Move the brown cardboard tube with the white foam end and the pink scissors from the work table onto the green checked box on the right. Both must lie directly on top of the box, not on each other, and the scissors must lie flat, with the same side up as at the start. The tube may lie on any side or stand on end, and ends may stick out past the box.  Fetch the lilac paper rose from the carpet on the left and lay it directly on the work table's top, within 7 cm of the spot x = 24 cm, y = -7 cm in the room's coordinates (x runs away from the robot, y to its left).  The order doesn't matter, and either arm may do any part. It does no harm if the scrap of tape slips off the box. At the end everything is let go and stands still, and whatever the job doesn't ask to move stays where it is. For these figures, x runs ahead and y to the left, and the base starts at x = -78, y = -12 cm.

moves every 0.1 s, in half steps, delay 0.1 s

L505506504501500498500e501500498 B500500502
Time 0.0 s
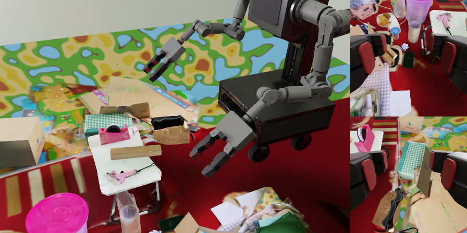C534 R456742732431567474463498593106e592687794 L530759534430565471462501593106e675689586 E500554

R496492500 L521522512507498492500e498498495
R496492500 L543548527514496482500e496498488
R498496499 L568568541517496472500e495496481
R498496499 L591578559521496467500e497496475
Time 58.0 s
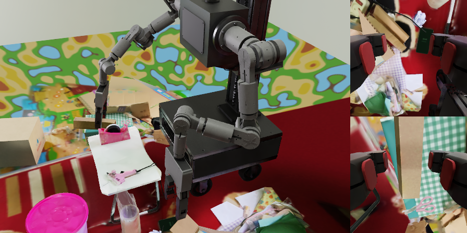C534 R372813701485599501506500600106e442663718 L501790498494600499464499593106e574694501 E500554

R498360506500498485500e459418548
R501402507502498490500e477444532
R500458504e491478512
R499492502
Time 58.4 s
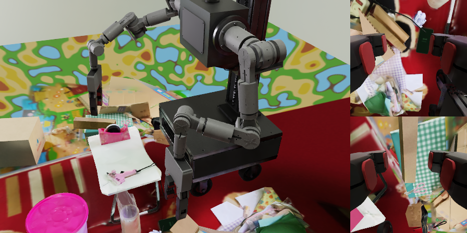C534 R370790701493600500506500600106e435649726 L501790498494600499464499593106e574694501 E500554

hold
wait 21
B504498495
B508496490
B512493486
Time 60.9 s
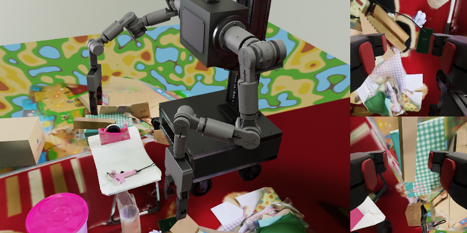C534 R370789702493600501506500600106e435649726 L501790498494600499464499593106e574694501 E500554

B515490483
B516489482
B516488480
B516488480
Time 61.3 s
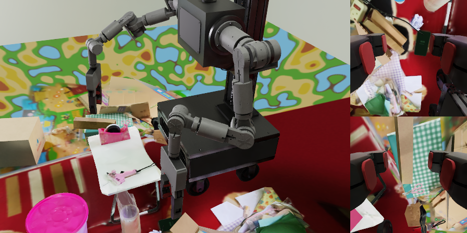C534 R368789706493600500508500600106e433649729 L494790499495600499466499594106e568694501 E500554

B516488480
B516488480
B516488480
B516489479
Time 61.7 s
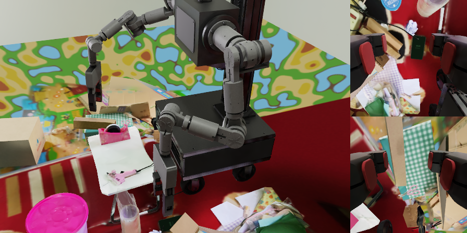C534 R366789713494600501511500599105e432649734 L486790502495600499468499595106e560694502 E500554

B516489480
B516489480
B512491485
B508494490
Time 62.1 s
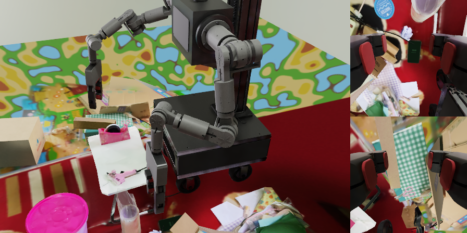C534 R365789720494600501514500599105e431649740 L477790506494600499472499596106e551694503 E500554

B505496494
hold
hold
hold
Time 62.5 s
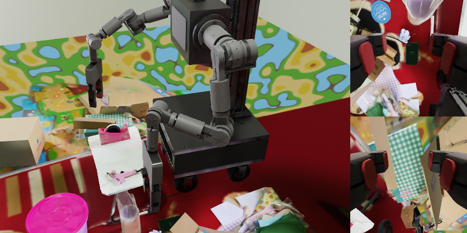C534 R364789725494600501516500599106e431649743 L473790508494600499474499597106e546694504 E500554

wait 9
L498512499e504500499
L495546496500506500500e505500497
L496584493501510498500e503500497
L501608490501512498500e502498494
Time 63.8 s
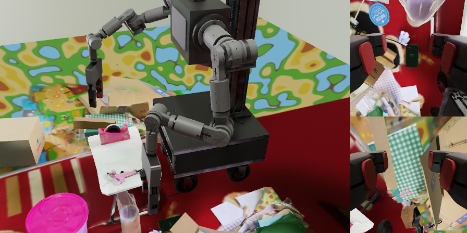C534 R364789725494600501516500599106e431649743 L471796508494600499476499597106e546693503 E500554

L506612485500512500500e504498495
L512596480500510500500e502498494
L512562487e499500498
L504524495e498500499
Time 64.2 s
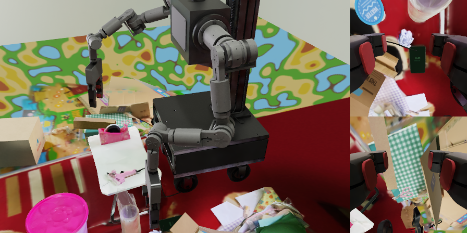C534 R364789725494600501516500599106e431649743 L473815505495600500483499599106e547693502 E500554

L500504500
hold
hold
hold
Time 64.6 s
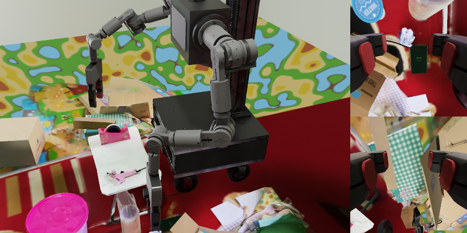C534 R364789725494600501516500599106e431649743 L474819505495600500484499599106e547693502 E500554

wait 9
L498510499e494500500
L496534501501502498500e484498500
L494560500e472496496
L495574496e471494494
L497574489499502502500e471494494
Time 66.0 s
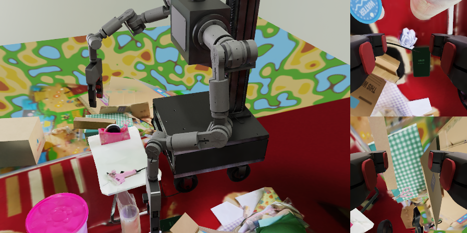C534 R364789725494600501516500599106e431649743 L474825503496600500485500599106e544693502 E500554

L500560484e476494495
L499538487e482496499
L498514493e492498500
hold
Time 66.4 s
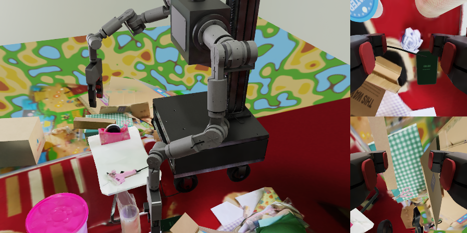C534 R364789725494600501516500599106e431649743 L474838500496600499485500599106e539692501 E500554

hold
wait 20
L501512502
L501524504
L499526504
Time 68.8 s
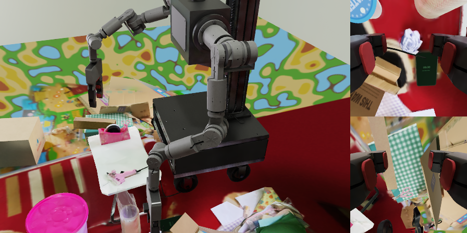C534 R364789725494600501516500599106e431649743 L474839501495600499485500599106e538692501 E500554

L499522504
L497518503
L499518504
L497514503
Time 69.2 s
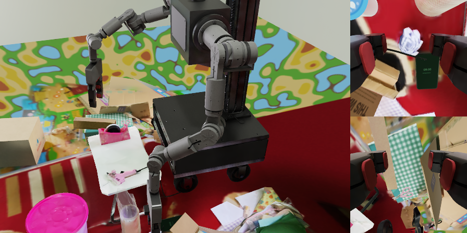C534 R364789725494600501516500599106e431649743 L474844501495600500485500599106e535692503 E500554

L498512501
L498512501
L499512502
L499510502
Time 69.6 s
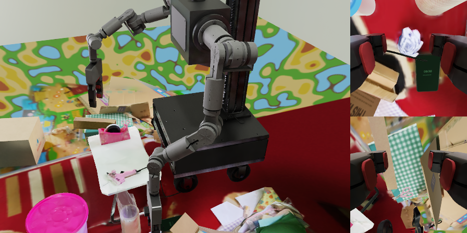C534 R364789725494600501516500599106e431649743 L474847502495600499485500599106e533692505 E500554

L499510502
L499510502
L498508501
L498508501
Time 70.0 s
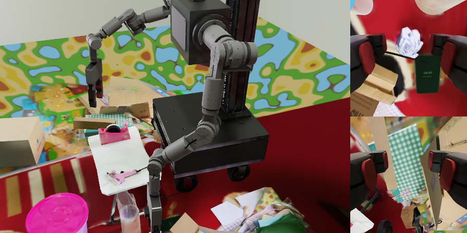C534 R364789725494600501516500599106e431649743 L474849502495600499485500599106e531691506 E500554

L499508502
L499506502
L500506500
L500508500
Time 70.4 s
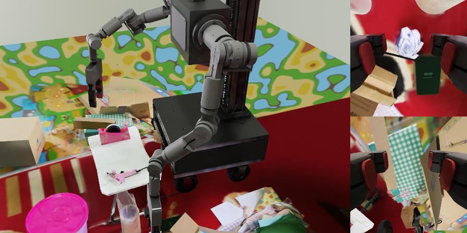C534 R364789725494600501516500599105e431649743 L474850502495600499485500599106e529691507 E500554

L499508502
L497508503
L498508501
L498506501
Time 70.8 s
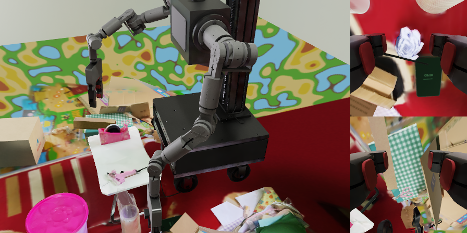C534 R364789725494600501516500599106e431649743 L474852503495600499485500599106e527691508 E500554

L498504501
hold
hold
hold
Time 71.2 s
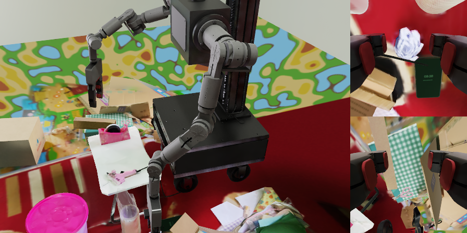C534 R364789725494600501516500599106e431649743 L473853503495600499485500599106e526690509 E500554

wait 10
L502502499500500500495
L504502499500500500495
L504502499500500500493
L504504499500500500493
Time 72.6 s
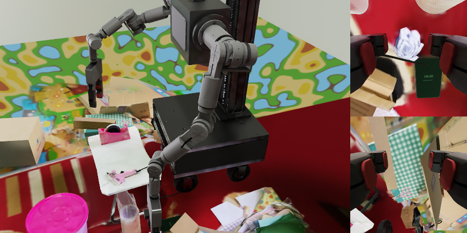C534 R364789725494600501516500599106e431649743 L473853503495600499485500599095e526690509 E500554

L500502500500500500493
L500502500500500500493
L500502500500500500493
L500502500500500500493
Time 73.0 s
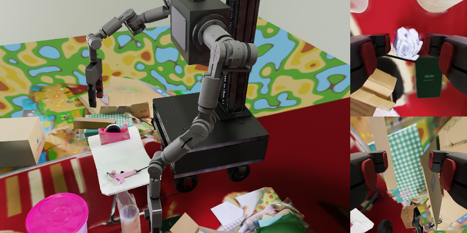C534 R364789725494600501516500599106e431649743 L474853503495600499485500599087e526691509 E500554

L500502500500500500493
L500504500500500500493
L500504500500500500493
L500504500500500500493
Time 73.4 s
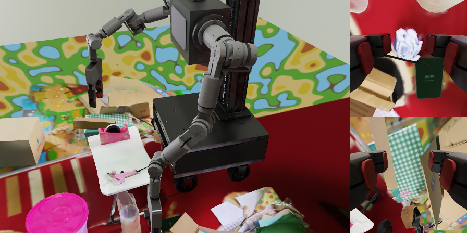C534 R364789725494600501516500599106e431649743 L474853503495600499485500599064e525690509 E500554

L500506500500500500493
L500506500500500500493
L500506500500500500493
L500506500500500500493
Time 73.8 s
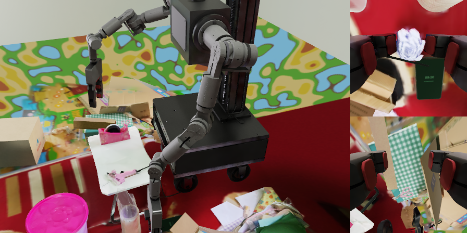C534 R364789725494600501516500599106e431649743 L474855503495600499485500599045e523690510 E500554

L500504500500500500493
L498504499500500500493
L498506499500500500495
L498506501500500500493
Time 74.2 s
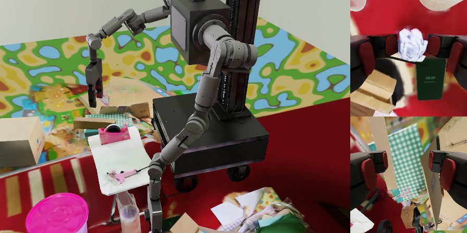C534 R364789725494600501516500599106e431649743 L474855503495600499485500599036e520689511 E500554

L496504501500500500493
L498502499500500500493
L498500499499500502493e502502499
L498500499499500502495
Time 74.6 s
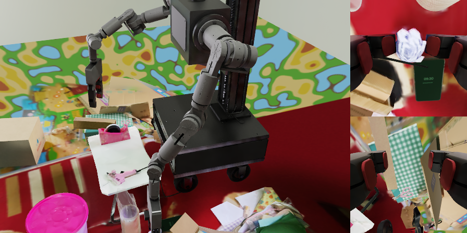C534 R364789725494600501516500599106e431649743 L474856504496600500485499599031e516687513 E500554

L502502499500500500495e492496500
L500502500501500498507e485494502
hold
L500500500e516510494
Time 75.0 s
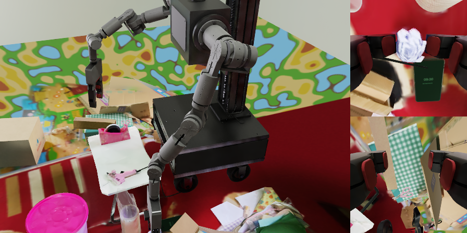C534 R364789725494600501516500599106e431649743 L473856504495600500485499599031e518688513 E500554

L500496500e521510491
L498492499e522508489
L496486501e523508486
L496478501502500499500e526508482
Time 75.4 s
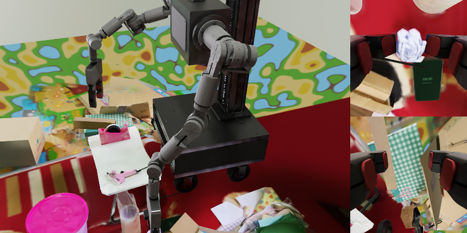C534 R364789725494600501516500599106e431649743 L473855504495600500486499599031e520689511 E500554

L500472500e529506479
L500466500501502496500e531506478
L503460503e534506476
L505450505503504497500e541506472
